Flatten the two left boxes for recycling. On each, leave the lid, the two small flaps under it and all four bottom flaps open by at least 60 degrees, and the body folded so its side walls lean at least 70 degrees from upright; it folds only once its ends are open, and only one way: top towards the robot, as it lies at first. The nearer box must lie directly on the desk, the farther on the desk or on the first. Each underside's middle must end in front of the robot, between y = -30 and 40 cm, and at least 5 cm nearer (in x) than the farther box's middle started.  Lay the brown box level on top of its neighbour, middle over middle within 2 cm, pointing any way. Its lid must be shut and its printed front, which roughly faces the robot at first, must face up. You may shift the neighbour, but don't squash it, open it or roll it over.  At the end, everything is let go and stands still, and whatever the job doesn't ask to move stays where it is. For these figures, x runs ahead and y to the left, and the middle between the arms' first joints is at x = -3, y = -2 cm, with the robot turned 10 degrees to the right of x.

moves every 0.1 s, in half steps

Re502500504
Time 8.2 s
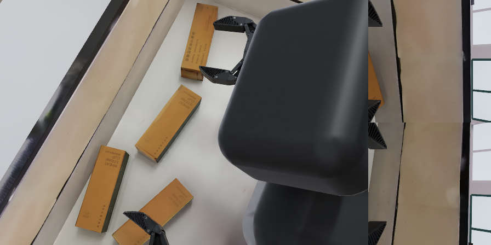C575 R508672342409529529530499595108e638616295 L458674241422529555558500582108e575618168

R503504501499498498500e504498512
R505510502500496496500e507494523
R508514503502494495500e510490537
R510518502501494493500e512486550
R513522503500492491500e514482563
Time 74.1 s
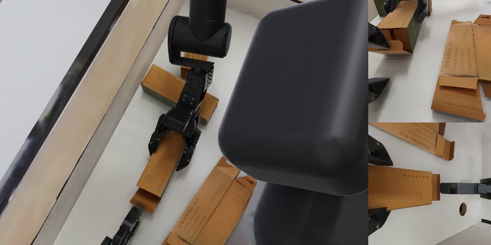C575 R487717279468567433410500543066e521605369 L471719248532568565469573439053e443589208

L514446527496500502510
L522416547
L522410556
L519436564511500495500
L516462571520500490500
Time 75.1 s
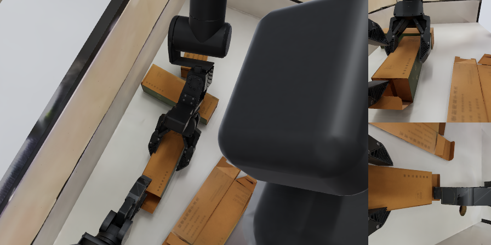C575 R487717279468567433410500543066e521605369 L477706266538554575475584452060e444585210

L500522500505500497500
L502518499
L500516500
L500518500
L499510503
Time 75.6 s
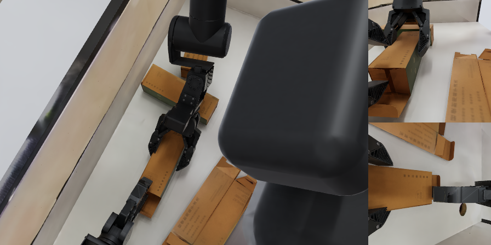C575 R487717279468567433410500543066e521605369 L477710266538553576476585453060e443591209

L499510503
L498512501
L500514500
L499512503
L499508503
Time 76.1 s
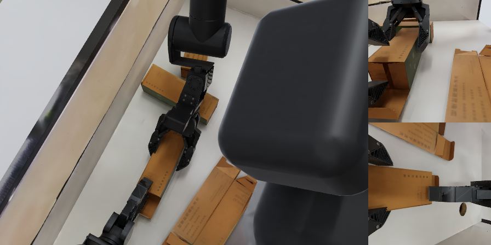C575 R487717279468567433410500543066e521605369 L477713266538553576476585453060e443594210

hold
hold
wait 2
L502500508
L505500513
L508500516
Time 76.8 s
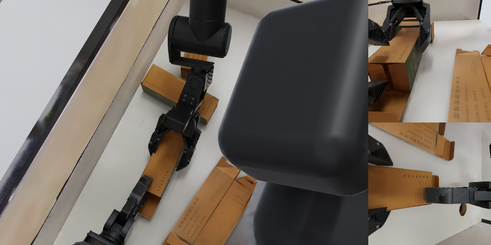C575 R487717279468567433410500543066e521605369 L478714267538553576476585453060e443595211

L510500515
L513498507
L513498500
L516498496
L517498494
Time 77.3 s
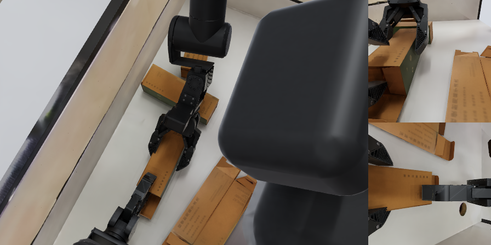C575 R487717279468567433410500543066e521605369 L480713269538553576475585453060e443595211

L510500488
L503500480
L502500477
L503502476
L510502475
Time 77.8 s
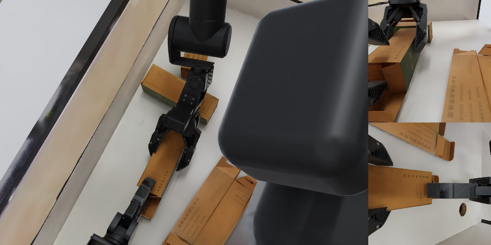C575 R487717279468567433410500543066e521605369 L479713265537553576475585453060e443595209

L515500472
L521500471
L521500471
L511500490499486498500
L497500508499474498500
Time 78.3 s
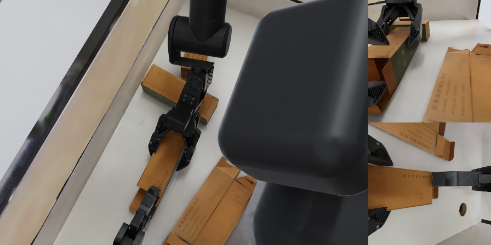C575 R487717279468567433410500543066e521605369 L482714261533553578478585451060e444596205

L494498519500472500500
L495496521502472499500
L504498525501482497500
L515500529499494498500
L515498533
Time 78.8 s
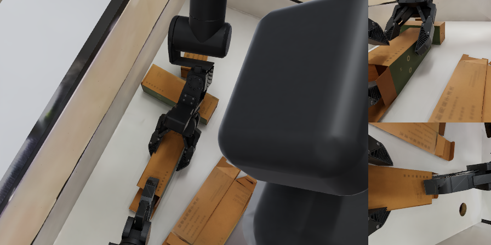C575 R487717279468567433410500543066e521605369 L482713267521553582486585448060e444599201

L516498532
L505498522
L496498513
L488500508
L484500508
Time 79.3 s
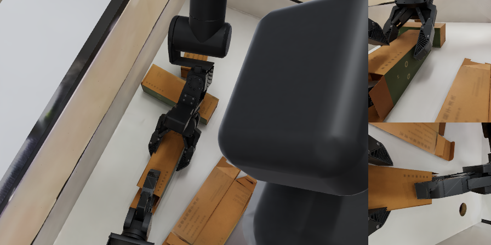C575 R487717279468567433410500543066e521605369 L482713271521553582487585448060e444599203

L487498496
L486498485
L483500480
L480500479
L478500482
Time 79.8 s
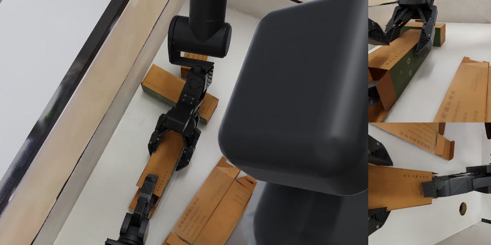C575 R487717279467567433410500544066e521605369 L481713267522553582487585449060e444598202

L475500486
L470500490
L468500494
L480500497
L487500497
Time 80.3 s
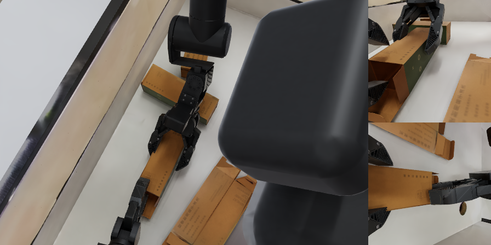C575 R487717280467567433410500544066e521605369 L476713266521553582487585449060e444596201

L486500498
L481500498
L482500500
L487500500
L492498502
